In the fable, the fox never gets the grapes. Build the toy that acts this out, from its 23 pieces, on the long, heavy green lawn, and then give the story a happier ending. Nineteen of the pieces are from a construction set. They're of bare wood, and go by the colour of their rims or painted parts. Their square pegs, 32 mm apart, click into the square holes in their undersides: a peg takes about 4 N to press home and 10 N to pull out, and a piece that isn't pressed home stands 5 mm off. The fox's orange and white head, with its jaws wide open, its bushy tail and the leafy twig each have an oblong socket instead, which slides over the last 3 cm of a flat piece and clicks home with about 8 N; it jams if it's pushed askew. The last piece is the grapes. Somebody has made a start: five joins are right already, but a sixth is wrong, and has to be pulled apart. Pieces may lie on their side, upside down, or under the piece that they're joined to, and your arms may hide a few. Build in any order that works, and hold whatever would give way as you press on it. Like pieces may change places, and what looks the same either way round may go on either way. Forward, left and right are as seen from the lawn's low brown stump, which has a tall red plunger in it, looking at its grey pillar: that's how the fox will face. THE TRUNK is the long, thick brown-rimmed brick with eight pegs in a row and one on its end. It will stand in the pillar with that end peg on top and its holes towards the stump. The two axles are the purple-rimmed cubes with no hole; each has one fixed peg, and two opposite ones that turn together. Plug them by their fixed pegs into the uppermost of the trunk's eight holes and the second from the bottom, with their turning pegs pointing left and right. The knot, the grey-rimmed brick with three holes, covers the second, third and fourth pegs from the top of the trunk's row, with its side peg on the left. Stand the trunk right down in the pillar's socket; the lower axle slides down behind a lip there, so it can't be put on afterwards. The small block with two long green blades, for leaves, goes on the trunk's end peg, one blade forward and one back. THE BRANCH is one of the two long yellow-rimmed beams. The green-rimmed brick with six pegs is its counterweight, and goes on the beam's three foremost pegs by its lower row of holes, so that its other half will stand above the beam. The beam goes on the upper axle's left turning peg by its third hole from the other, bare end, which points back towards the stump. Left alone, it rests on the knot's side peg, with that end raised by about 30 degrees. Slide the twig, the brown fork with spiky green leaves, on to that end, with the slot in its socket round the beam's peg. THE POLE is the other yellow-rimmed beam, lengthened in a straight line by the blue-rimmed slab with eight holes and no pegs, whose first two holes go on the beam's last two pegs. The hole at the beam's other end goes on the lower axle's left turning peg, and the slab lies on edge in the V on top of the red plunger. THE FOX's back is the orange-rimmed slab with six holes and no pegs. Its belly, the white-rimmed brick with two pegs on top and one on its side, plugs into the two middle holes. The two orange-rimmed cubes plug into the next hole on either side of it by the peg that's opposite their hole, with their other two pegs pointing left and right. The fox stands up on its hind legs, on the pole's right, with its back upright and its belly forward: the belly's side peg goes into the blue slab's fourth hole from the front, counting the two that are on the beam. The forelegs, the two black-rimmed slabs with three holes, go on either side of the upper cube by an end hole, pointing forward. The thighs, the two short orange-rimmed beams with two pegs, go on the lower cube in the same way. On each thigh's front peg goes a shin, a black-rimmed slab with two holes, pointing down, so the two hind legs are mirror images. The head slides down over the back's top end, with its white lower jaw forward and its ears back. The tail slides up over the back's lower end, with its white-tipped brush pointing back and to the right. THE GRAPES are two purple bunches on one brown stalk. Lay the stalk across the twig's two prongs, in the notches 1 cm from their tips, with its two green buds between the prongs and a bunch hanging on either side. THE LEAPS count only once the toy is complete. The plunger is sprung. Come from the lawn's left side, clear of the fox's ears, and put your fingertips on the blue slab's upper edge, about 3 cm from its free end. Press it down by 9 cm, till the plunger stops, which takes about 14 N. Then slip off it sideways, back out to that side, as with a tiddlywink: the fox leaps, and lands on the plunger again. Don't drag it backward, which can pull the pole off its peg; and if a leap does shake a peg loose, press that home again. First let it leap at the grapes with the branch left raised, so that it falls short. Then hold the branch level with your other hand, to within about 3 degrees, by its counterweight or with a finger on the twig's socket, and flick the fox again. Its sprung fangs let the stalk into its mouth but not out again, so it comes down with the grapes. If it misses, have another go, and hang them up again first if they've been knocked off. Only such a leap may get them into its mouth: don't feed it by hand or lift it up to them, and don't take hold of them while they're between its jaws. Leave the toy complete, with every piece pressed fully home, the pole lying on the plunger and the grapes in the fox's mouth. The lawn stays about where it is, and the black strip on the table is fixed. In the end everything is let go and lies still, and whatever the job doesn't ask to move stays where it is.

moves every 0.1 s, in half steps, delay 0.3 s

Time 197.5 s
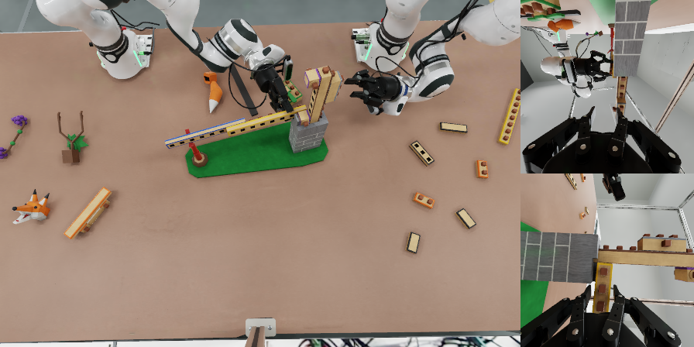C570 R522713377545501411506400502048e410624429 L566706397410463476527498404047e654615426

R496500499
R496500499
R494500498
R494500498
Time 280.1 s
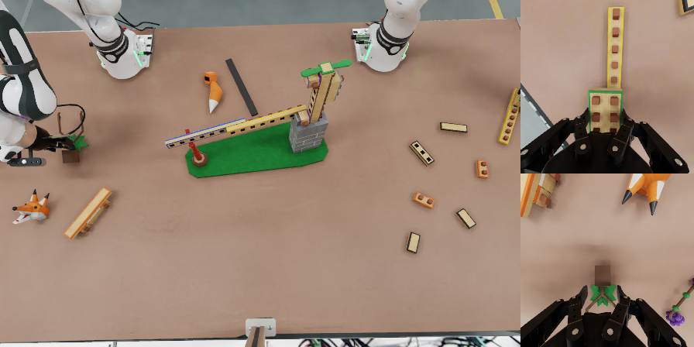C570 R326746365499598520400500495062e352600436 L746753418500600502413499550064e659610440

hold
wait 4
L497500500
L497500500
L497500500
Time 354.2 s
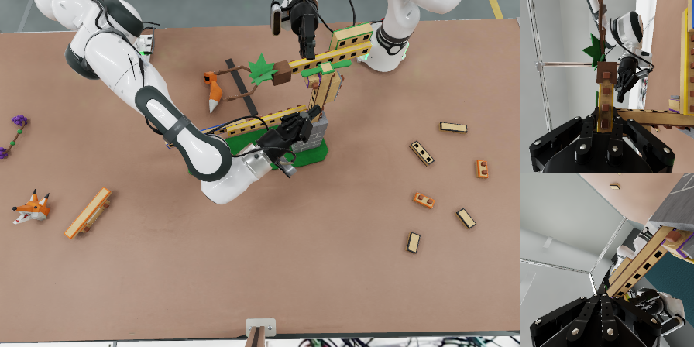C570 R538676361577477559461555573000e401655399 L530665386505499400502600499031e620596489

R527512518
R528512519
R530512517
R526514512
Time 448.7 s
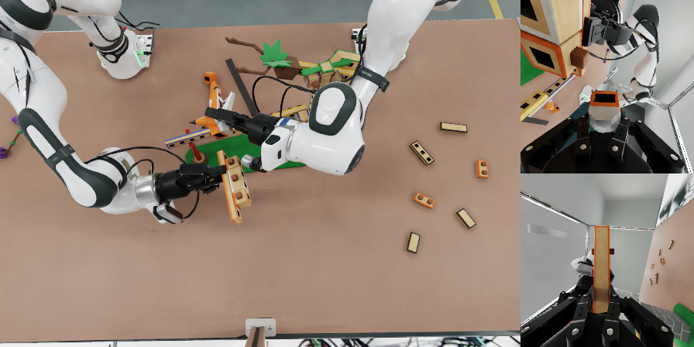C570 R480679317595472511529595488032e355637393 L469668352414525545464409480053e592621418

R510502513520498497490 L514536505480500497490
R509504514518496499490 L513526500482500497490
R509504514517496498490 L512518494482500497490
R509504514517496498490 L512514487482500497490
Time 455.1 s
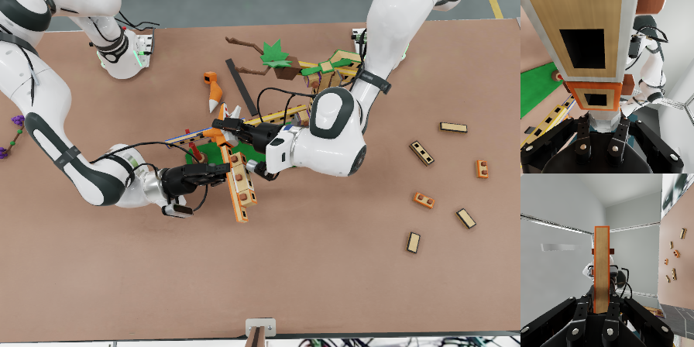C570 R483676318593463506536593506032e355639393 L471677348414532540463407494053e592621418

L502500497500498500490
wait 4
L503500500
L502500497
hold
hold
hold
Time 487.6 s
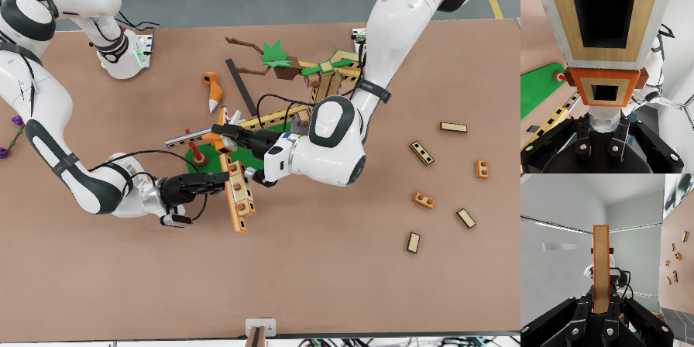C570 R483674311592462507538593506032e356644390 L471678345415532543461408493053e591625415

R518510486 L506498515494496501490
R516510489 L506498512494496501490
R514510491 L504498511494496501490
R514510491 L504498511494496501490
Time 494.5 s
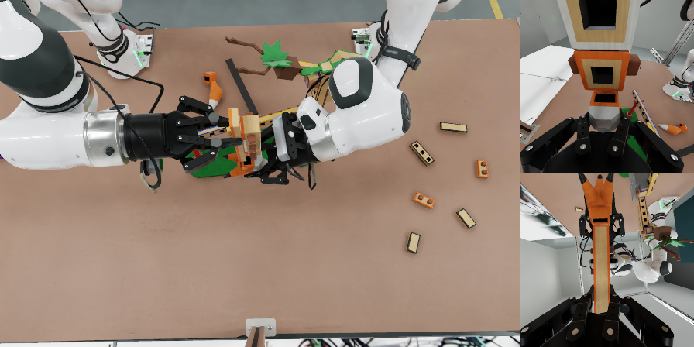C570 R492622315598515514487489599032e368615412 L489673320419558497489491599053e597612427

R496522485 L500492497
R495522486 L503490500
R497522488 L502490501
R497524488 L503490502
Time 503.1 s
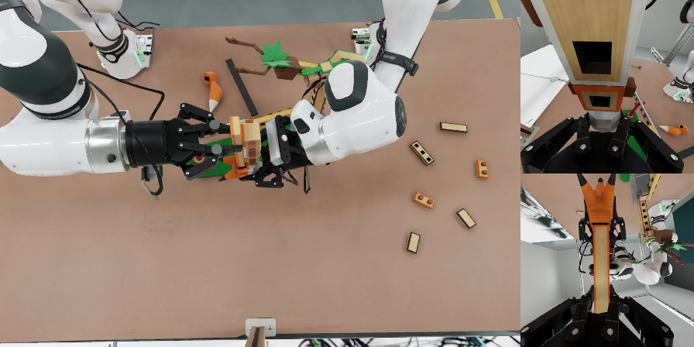C570 R492624313597517515487489599032e368617409 L486671318419559497489490599053e596614425

hold
L500500503
hold
hold
hold
hold
L502498501
L502496501
L502496501
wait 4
L502498504
L502496504
L502496504
L502496504
L502498504
L502498504
L502498504
L502498504
L502498504
L502498504
L502498504
L503498502
hold
hold
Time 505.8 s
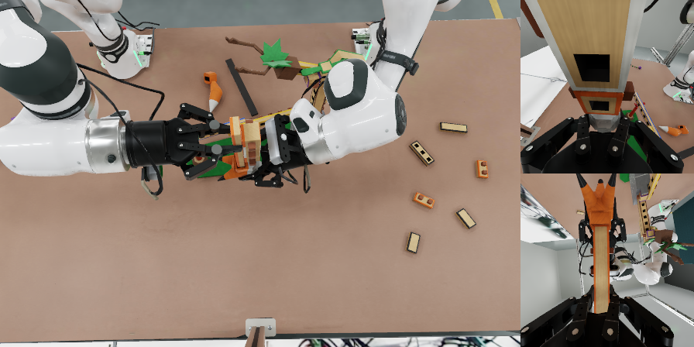C570 R492624313597517515487488599032e368617409 L486670318419559497489490599053e596614425

hold
hold
hold
L502498501
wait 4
R499500502 L504494501500502497490
R499502502 L507490500499502492490
L506486502504500495490
R497504498 L499480502509496502490
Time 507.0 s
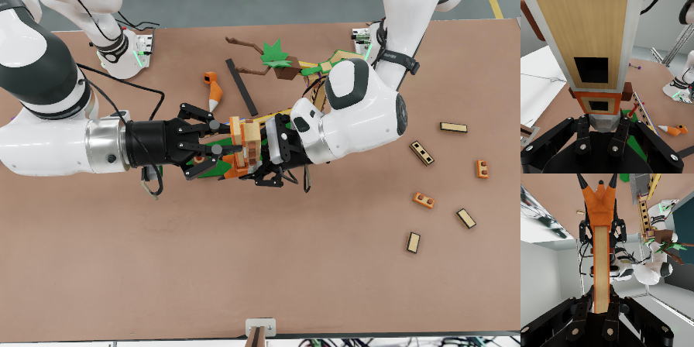C570 R492624313597517515487488598032e368617409 L486670318419559498489490599053e596614425

R495504496 L494482498506494509490
R494506495 L488482493499494514490
R494510495500502503490 L487476488494494515490
R494516495 L486472482486496515490
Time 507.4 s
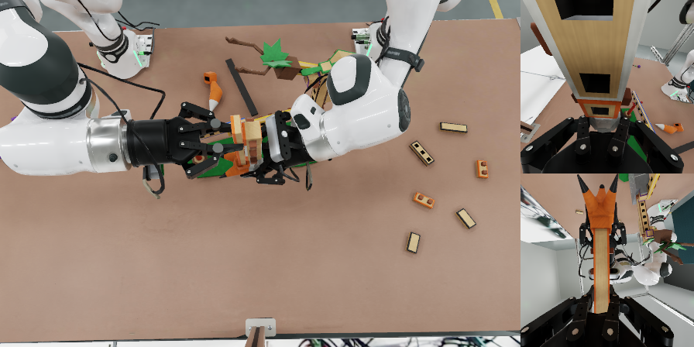C570 R492624314597517515487488598032e368617409 L487668319421561499489488599053e596613425

R495516496 L492474481486498509490
R495516496 L498476483486500502490
R497516498 L500478490493504500490
R497516498 L503480492500506497490
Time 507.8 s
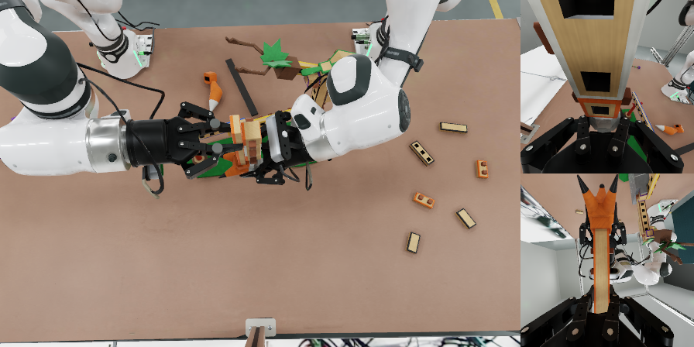C570 R492624314597517515487488598032e368617409 L486668319420560498489489599053e596613425

R497518498 L498480496503506502490
R495516496 L492480497508506509490
R494516495 L486482492504502515490
R495514494 L480480487500500520490
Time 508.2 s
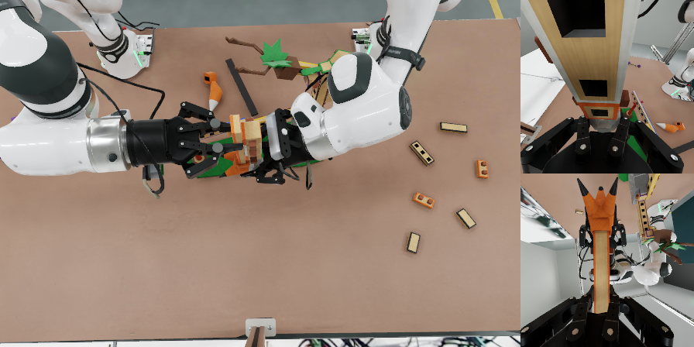C570 R492624314597517515486488598032e368617409 L487667319421561499490490599053e596613426

R495512494 L482478484496498515490
R496510495 L486480482491496508490
R496502495 L488486483492496507490
R496496495 L489494484492498507490
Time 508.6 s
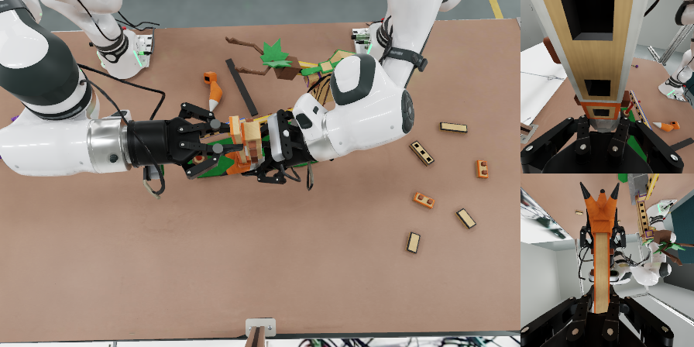C570 R492625314597517516486488598032e368617409 L488667320420561501491487599053e596613425

R498494496497502500490 L491496488494498505490
R498494496 L491496488494498505490
R498494496 L491496488494498505490
R498494496 L491496488494498505490
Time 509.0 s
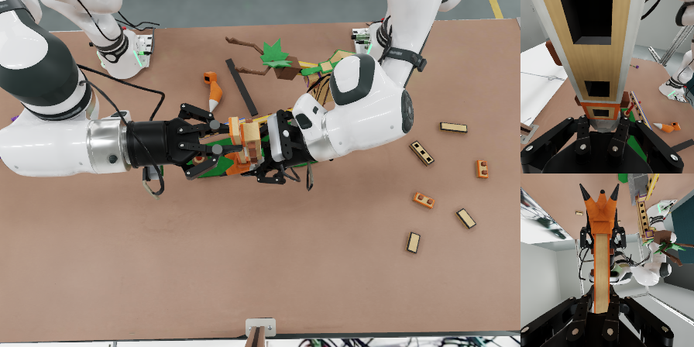C570 R492625314597517515487488598032e368617409 L487667319420560500491487599053e596613425

R498494496 L491496488494498505490
R500494497 L491496488494498505490
R501496498 L493498492496500505490
R503496500 L496500495
R503498500 L496500495
R503498500 L496500495
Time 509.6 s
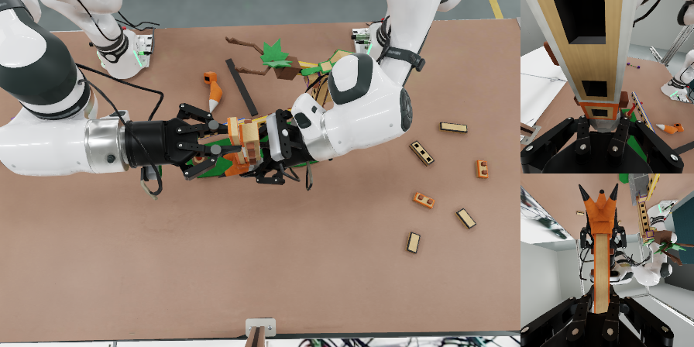C570 R491625313597517515487488598032e368617410 L487667318420560498490489599053e596613425

R503498500 L496500495
R503498500 L495500496
R503498500 L495500496
R503498500 L495500496
R503498500 L495500496
R503498500 L495500496
L497500498
L497502498
hold
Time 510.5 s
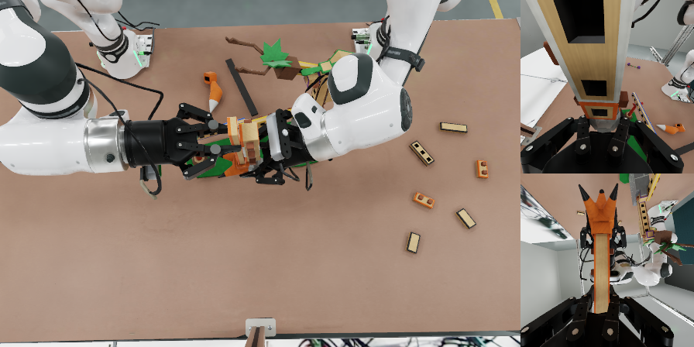C570 R491625313597517515487489599032e368616410 L486667318420560498490490599053e596613425

hold
hold
hold
R503500500 L501494498501500496490
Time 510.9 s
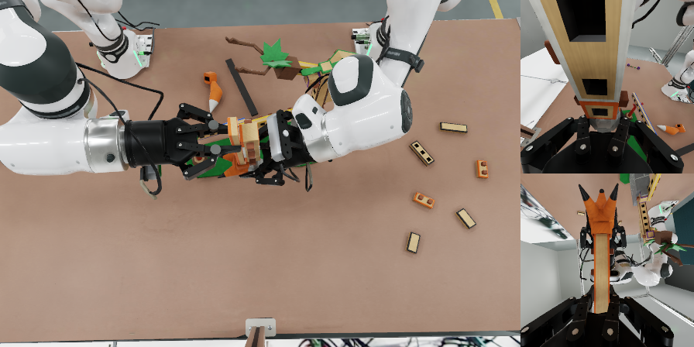C570 R491625313597518514488489599032e368616410 L486667318419559498491490599053e596613425

R502502501 L504490498500500490490
L503484500505498494490
R502506501 L500478503511494498490
R502512501 L494474501509492504490
R502518501502500501490 L491472498504490511490
R502518501 L492472494497492510490
R500520503 L496474489491494508490
R500520503 L504474491488498499490
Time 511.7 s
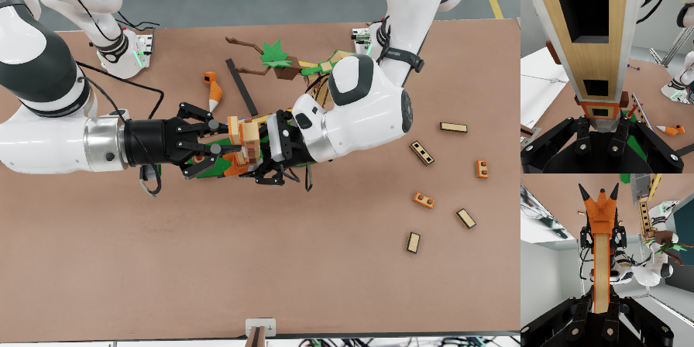C570 R491624313597518514488489599032e368616410 L486666318419559498490489599053e596613425

R500520503 L510476493489502492490
R500520503 L513476500496506489490
R499520504 L515476504502508487490
R499518504 L512480507509510492490
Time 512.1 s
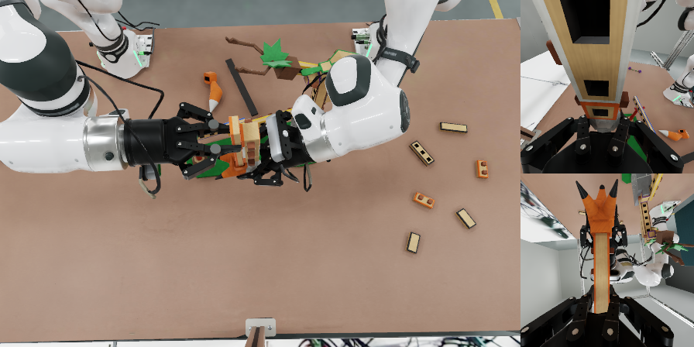C570 R491624313597518513488490599032e368616410 L485666317417556496488490599053e596614425

R499516504 L510486510515508496490
R496518502 L505488504507502498490
R496518502 L503490500498496499490
R496510502 L502494501
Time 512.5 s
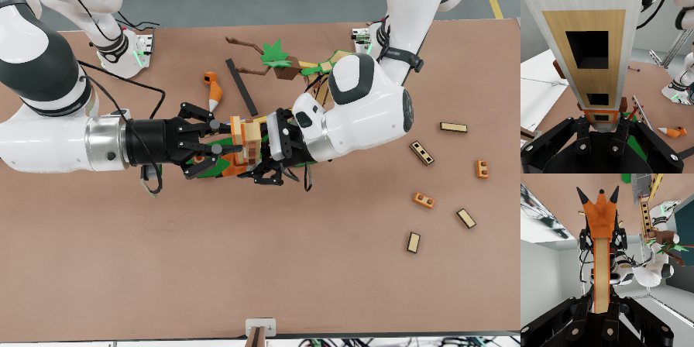C570 R492625313597518513488490599032e368616410 L486664317418557498491490599053e596614425

R498504503504498498490 L503500502498496496490
R499498504 L507506508
R501496506 L508506509
R501496506 L508506509
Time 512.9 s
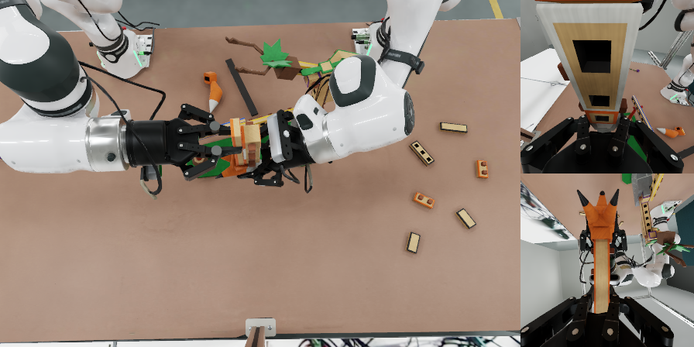C570 R492625313598518513489490599032e368616410 L485664317418557498491490599053e596614424

R501496506 L508506509
R501496506 L508506509
R501496506 L508506509
R499496504 L507504508
R499494504 L508504506
R499494502 L506504505
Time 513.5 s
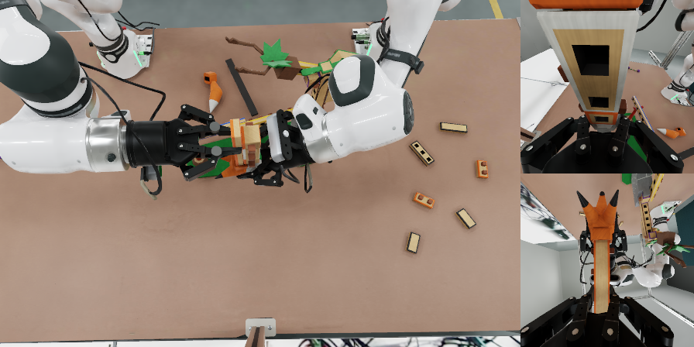C570 R492626313597518513489489599032e368616410 L485664317418557498490490599053e596614424

R497494500 L506504502
R497494500 L506504502
R497494500 L506504502
R497494500 L504504501
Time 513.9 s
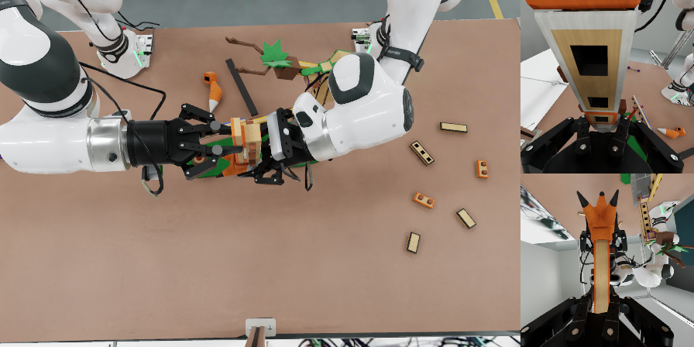C570 R492626313597518513488489599032e368616410 L486664317418557497490490599053e596613425

R497494500 L504504501
R497494500 L504504501
R497494500 L504504501
R497494500 L504504501
R497496500 L504504501
R497496500 L504506501
L504506501
L504506501
L504506501
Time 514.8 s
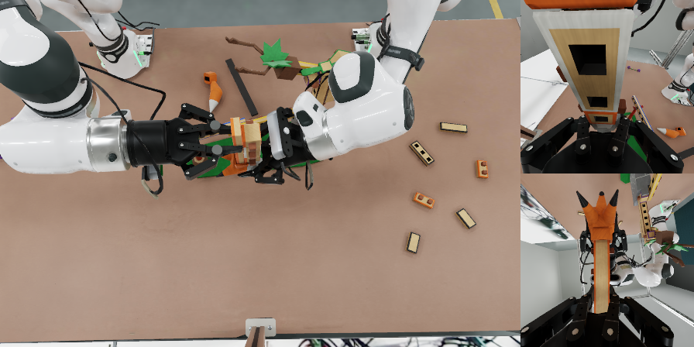C570 R492625313598518514488489599032e368616410 L486664318418557497490490599053e596613425

L504506501
L504506501
L504506501
L506506499
R500496500 L504504498
R500496500 L503504500
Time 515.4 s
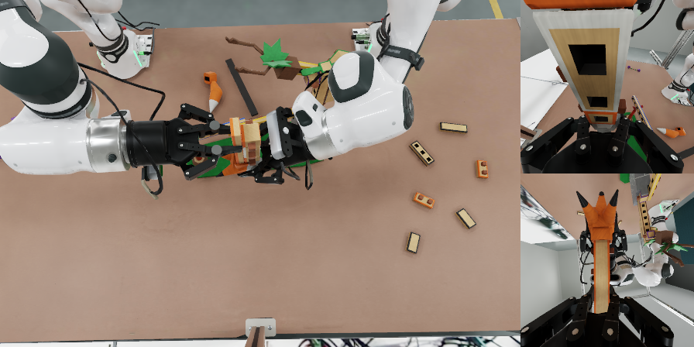C570 R492626313598517514488488599032e368616410 L486664318418558497489490599053e596613425

R500494500 L503504500
R500502500 L504498498501502496490
R499510502499500502490 L507492498502502491490
R497514500 L501486498505500496490
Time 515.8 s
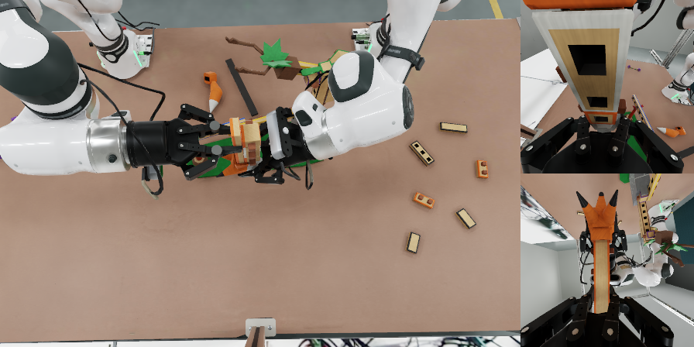C570 R492626313598517514488488599032e368616410 L486664318419558497489490599053e596613426

R496518499499500504490 L494480498509496504490
R496524499498500506490 L488476493505494514490
R496528499498500506490 L484472491501494518490
R494532501497500508490 L484466488493496520490
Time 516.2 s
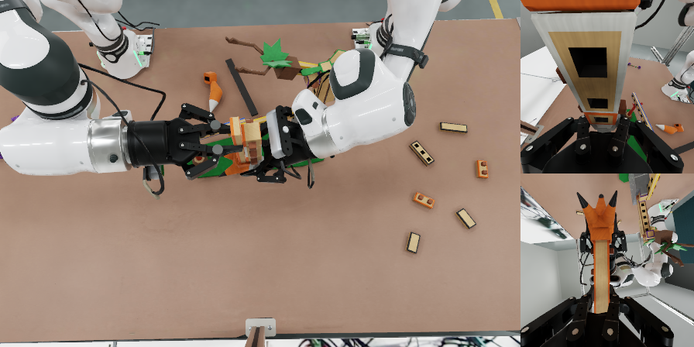C570 R492626314598517514487488598032e368616410 L487664318421561498489489599053e596613426

R496538502498498509490 L485462484487496518490
R496538502498498509490 L489462484486498512490
R496538502497498510490 L492464484486502505490
R498538503497498510490 L494464488492504504490
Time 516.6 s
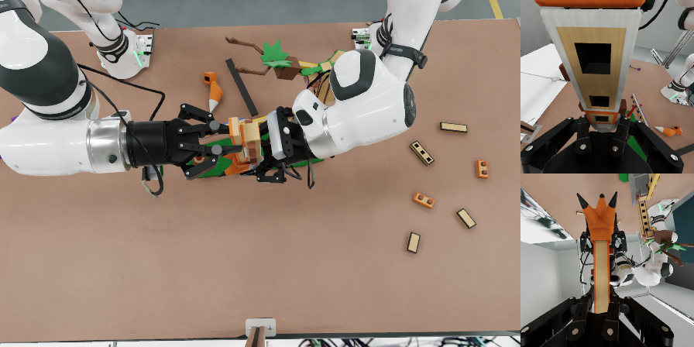C570 R491626314598517514488488598032e368616410 L487664318420560497488488599053e596613426

R498538503497500510490 L496464489497506500490
R497538500497500510490 L494462491501508506490
R497538500497500510490 L490462493507508510490
R494538498496500509490 L484464488502504517490
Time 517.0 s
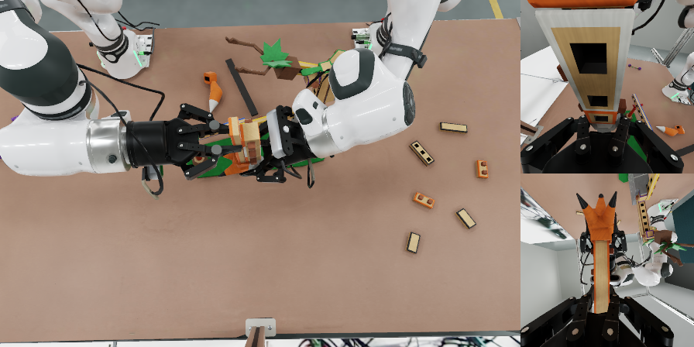C570 R491626314598517515487487598032e368616410 L487664318420560497489490599053e597612426

R494540498496500509490 L479464484499502522490
R494540498496500509490 L477464480494498521490
R494540498496500509490 L480466477487496520490
R496540499496500509490 L483466480489496514490
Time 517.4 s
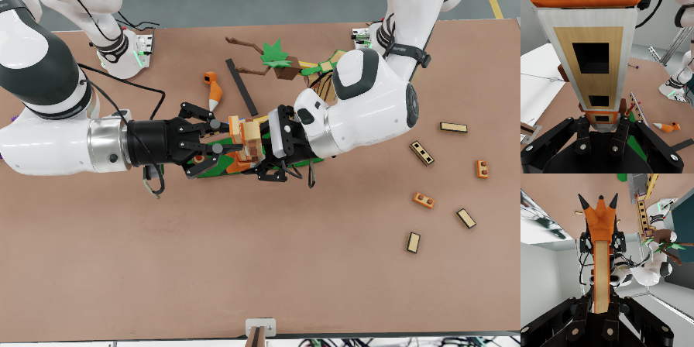C570 R492625314597516515487487598032e368616410 L488664319421561500491488599053e597613426

R496540499496500509490 L485466484494496511490
R499532502495500506490 L490472487497498508490
R500526500495500506490 L491478488497498508490
R500520500496500505490 L490484490496498505490
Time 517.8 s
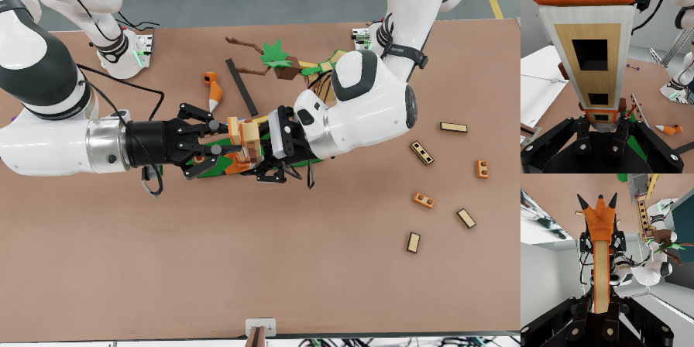C570 R491625314598516515487487598032e368616410 L487664318419559498490489599053e597613426

R501514498 L492490491
R501508498496500502490 L493496492498500503490
R501502498 L493500492
L493500492
L493500492
L493500492
L493500492
L493500492
L493500492
L493500492
R501502498 L495500494
R501504498 L494500495
L495500496
L497500498
L497500498
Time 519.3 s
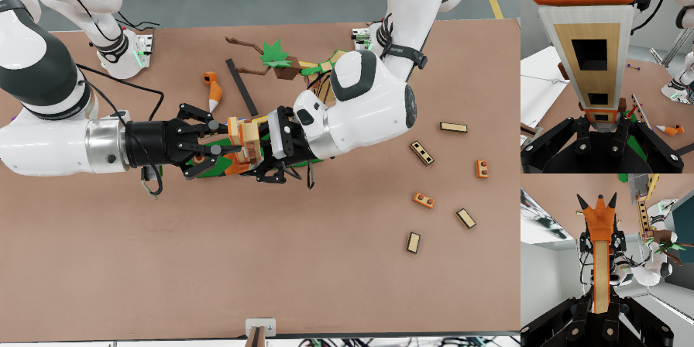C570 R491625314598517515487487598032e368616410 L487664318419559497490490599053e597613426

L497498498
L496498499
L496498499
L496498499
L496498499
L496498499
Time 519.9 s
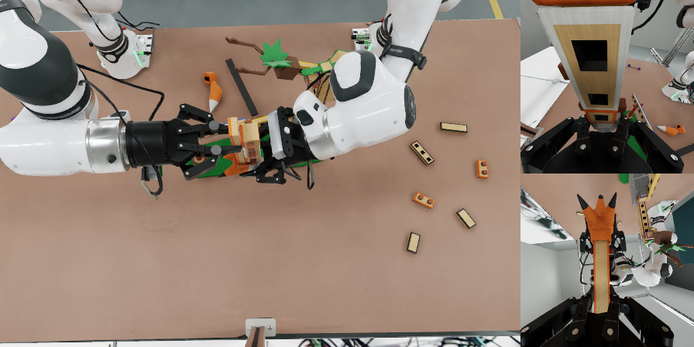C570 R491626313597517515487488598032e368616410 L487664318419559497490491599053e596613426

R501500498498500499515 L496496499
R501498498498500499515 L496496499
R501498498500500497515 L494496501
R500502500501500498509 L494494501
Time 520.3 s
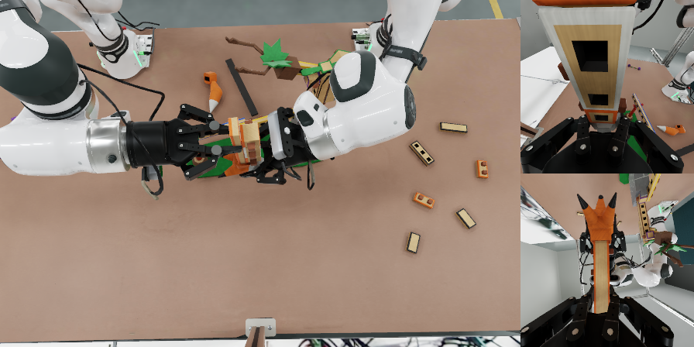C570 R491626313597518515487488598032e368616410 L487664318419559497490491599053e597613425

R500510500 L493484502
R502516501 L492476504
R502516501 L492472504
R502516501 L492474504
